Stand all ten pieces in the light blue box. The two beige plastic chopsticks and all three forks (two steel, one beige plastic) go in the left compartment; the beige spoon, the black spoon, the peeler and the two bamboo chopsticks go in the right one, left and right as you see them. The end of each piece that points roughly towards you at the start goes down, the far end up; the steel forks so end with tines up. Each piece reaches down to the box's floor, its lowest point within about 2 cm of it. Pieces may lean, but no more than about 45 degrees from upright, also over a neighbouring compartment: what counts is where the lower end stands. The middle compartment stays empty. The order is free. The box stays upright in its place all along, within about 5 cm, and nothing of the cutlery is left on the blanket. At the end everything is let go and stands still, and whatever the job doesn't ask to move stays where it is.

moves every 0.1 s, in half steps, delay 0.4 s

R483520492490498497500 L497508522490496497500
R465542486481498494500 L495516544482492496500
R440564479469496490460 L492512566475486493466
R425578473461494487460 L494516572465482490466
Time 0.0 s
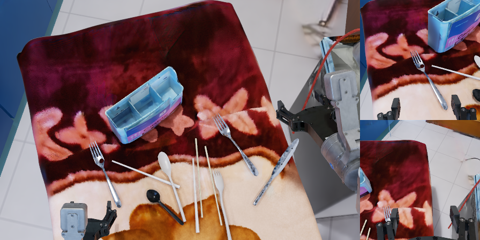C569 R557707340477555580596498529071e599703220 L451742295497555583600502502071e459696163

R421596467454492481460e540470621 L495510578463480488477
R414608462446490478476e505472627 L495508576463480488494
R410614461442492475488e462480622 L494510572461480487500
R408614461442494475500e478450654 L484520567451480492500e386474668
R405606465448502480500e495410679 L480530570441478491500e407458695
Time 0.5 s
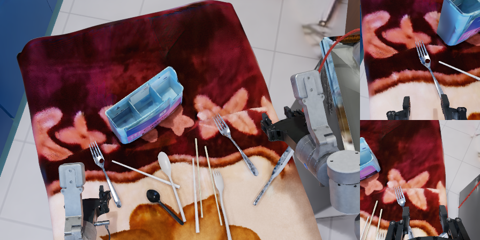C569 R546719335478571567595500531035e599702230 L449748305492576565599498514041e461705183

R432598478456512479500e475404662 L477532576435476490500e443442717
R459582493470518480500 L473532577434476492500e465428715
R458566495479518488500 L473526577442478493500e481414699
R467554488483514494500e444488528 L481518562462484496500e487422645
R481544494487512494500e463484524 L489518539480492498500
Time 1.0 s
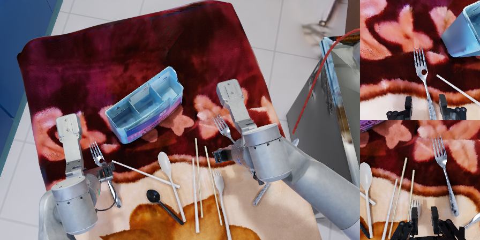C569 R523746324487596527595504532018e597692260 L450753318494590543595492529038e453705212

R496522504495506495500 L496516514492498499500
R496506502 L499504506
L502500502
hold
hold
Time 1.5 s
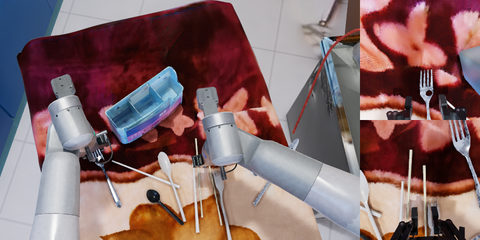C569 R516761322498599510598500519018e585685273 L446760330495599510591500542038e448691245

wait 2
R500504500 L500504502
R500510502 L500510504
R502512504 L499512506
R502508502e508478519 L498508504e475484507
R504508502e509474523 L498506504e471480509
R511508511504502498500 L485508504
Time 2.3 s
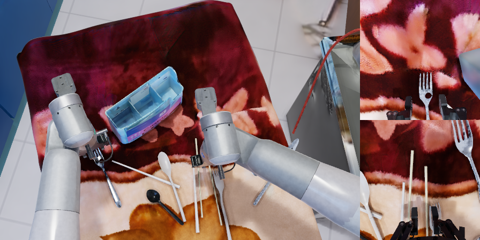C569 R515761322498599510598500519018e584684274 L446761331495599510591500542038e448690246

R507510509 L493510507
R507510505 L495508505
R506512503e500484514 L499508506e486482513
R504514502e500480516 L499508506e486480513
R509512509 L485506504
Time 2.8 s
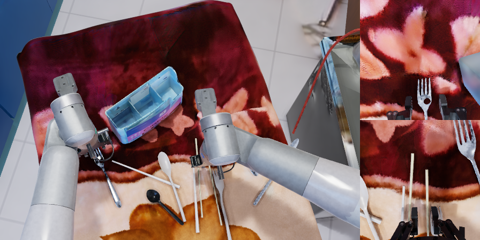C569 R515764323498599511598500518018e585681277 L446764332495599510591500542038e444687248

R507512505 L494508503
R504512502 L498510502
R502512500 L502510500
R502514498 L502510500e493488507
R502514498e495490507 L502512500e491488509
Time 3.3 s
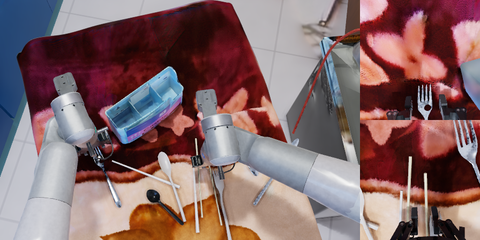C569 R516767323498599511598500518018e585679279 L445766333495599510591500542038e443684250

R500514498e495490509 L490510499
R504510504 L494510499
R502510502 L496510500
R502512502 L500512500
R502512500 L502512500
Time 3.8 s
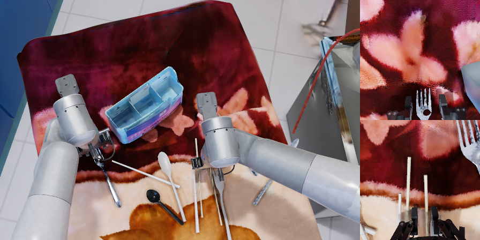C569 R516770323498599510598501518018e584679279 L446769333496599510591500542038e442683251

R502514498 L502510500
R500514498 L502510500
R500514498 L502512500e499490510
R500500500 L500500500
R500500500 L500500500
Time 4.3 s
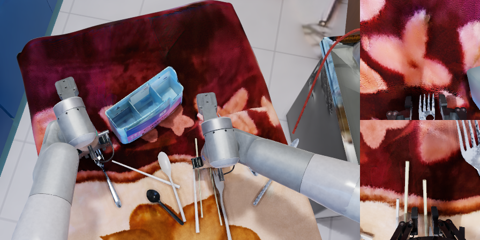C569 R516772324498599511598500518018e583678279 L445771333495599510590500543038e442682252

hold
L504500502
L502506500
L502510498
L500500500
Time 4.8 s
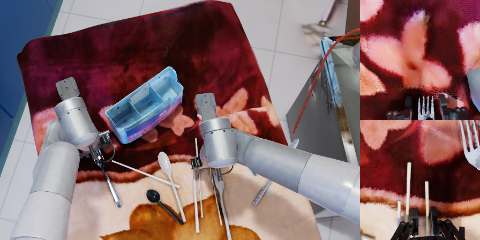C569 R515773324498599511598500518017e582678279 L446772334495599510590500543037e442681253

L500500500
hold
hold
hold
hold
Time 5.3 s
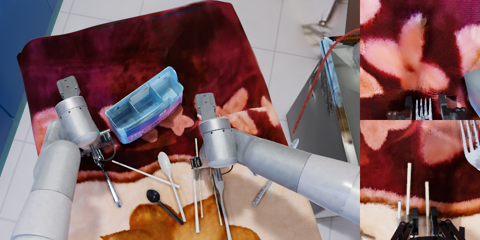C569 R515773324498599511598500518017e582678279 L446772334495599510590500543037e443681254

R506504499500500500494
R510508497500500500494
R508510499500500500495
R506508499
R506508499500502498489 L503502492500500500493
R508510499500502498490 L504504484500500500493
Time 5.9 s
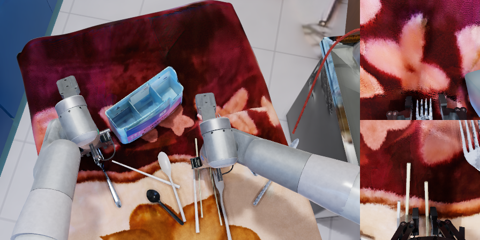C569 R516773324498599511598500518014e582678279 L446772335495599510590500543037e443681254

R504508496500500500496 L498504486500498500465
R502506496 L495504493500498500469
R504506496 L494502499500498500479
R504506496 L494502499500498500479
R504506496 L494500497500498500479
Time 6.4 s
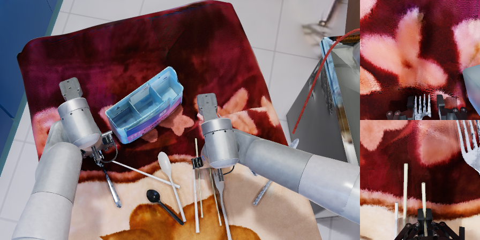C569 R516773324498599511599500517003e582679279 L447773333495599510591500542026e442682253

R504488496 L496486498
R504470496 L496472498
R500454502 L500456502
R497446506 L498450502e472488495
R498466504 L498468504e478488499
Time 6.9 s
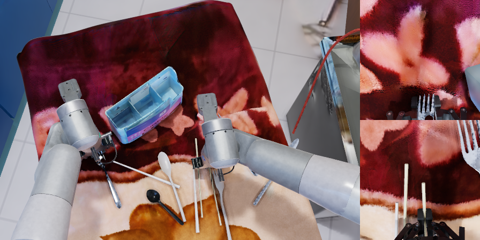C569 R516773324498599511598500517003e583678279 L447772332495599510590500543021e441682252

R498488504 L491486505
L498496502
L498498502
hold
hold
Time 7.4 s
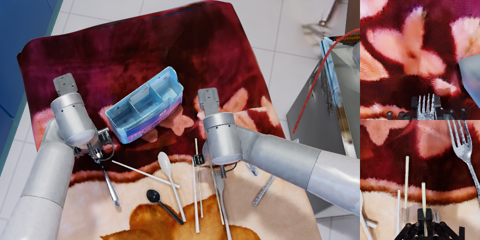C569 R517765323498599511598500518003e586676280 L446764332496599510590500543021e436682249

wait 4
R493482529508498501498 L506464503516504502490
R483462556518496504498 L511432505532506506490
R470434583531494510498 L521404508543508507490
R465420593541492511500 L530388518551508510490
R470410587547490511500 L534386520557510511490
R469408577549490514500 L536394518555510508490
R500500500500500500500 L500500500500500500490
